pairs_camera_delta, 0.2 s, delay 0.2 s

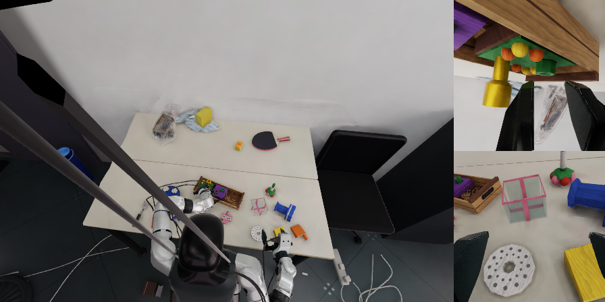R 202 355 908, -14 -55 82, 98 6 21, 83. L -132 188 1072, -26 -19 95, -91 36 -18, 26. Camera 1012, 3 -62 -79

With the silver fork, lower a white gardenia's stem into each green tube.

R: position x=+0 y=+0 z=+0 | L: position x=-52 y=+4 z=-41 rotation rx=-1.8 ry=+10.5 rz=-31.2 grip=-1
